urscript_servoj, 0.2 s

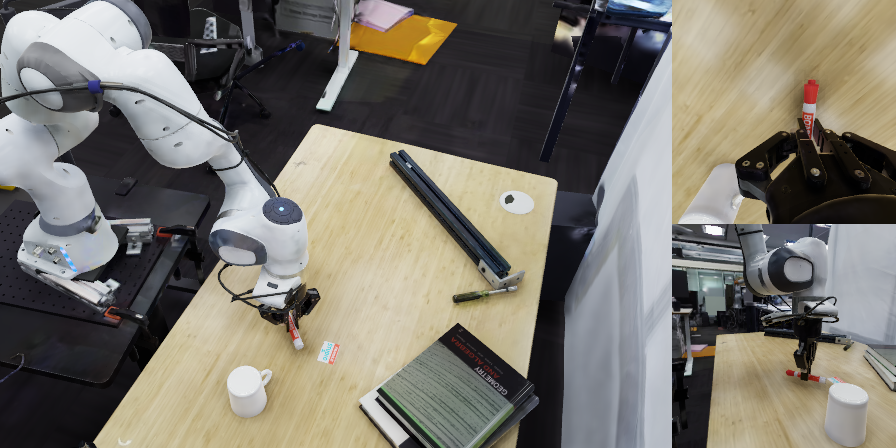R joints -19 29 9 -132 -15 161 58, 506 -71 29, -1 -1 -100, 83 56 -1, 16. Camera 756 -743 1061, -15 69 -71, 98 21 0
servoj([-0.3315, 0.5070, 0.1624, -2.3022, -0.2594, 2.8138, 1.0099])
rq_move(208)

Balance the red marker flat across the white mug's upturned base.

servoj([-0.4530, 0.3329, 0.2471, -2.3548, -0.1772, 2.6941, 0.8963])
rq_move(254)
